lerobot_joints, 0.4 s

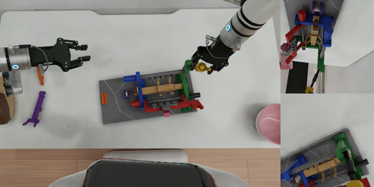R joints 67 75 -120 -58 95 98 50, 354 -172 265, -17 22 -96, -29 -94 -17, 46. L joints -27 -67 120 60 32 69 -262, 388 169 298, 24 -87 -43, 96 28 -2, 28. Camera 145 3 861, 22 1 -98, -2 -100 -2
{"right_j1.pos": 67.1, "right_j2.pos": 74.8, "right_j3.pos": -119.6, "right_j4.pos": -58.5, "right_j5.pos": 95.1, "right_j6.pos": 98.4, "right_j7.pos": 49.8, "right_grip.pos": 78, "left_j1.pos": -27.3, "left_j2.pos": -67.4, "left_j3.pos": 120.3, "left_j4.pos": 60.0, "left_j5.pos": 31.9, "left_j6.pos": 68.6, "left_j7.pos": -262.1, "left_grip.pos": 47}

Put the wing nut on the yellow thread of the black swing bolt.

{"right_j1.pos": 61.7, "right_j2.pos": 73.3, "right_j3.pos": -115.8, "right_j4.pos": -56.2, "right_j5.pos": 98.4, "right_j6.pos": 96.1, "right_j7.pos": 59.2, "right_grip.pos": 68, "left_j1.pos": -27.3, "left_j2.pos": -67.4, "left_j3.pos": 120.3, "left_j4.pos": 60.0, "left_j5.pos": 31.9, "left_j6.pos": 68.6, "left_j7.pos": -262.1, "left_grip.pos": 46}
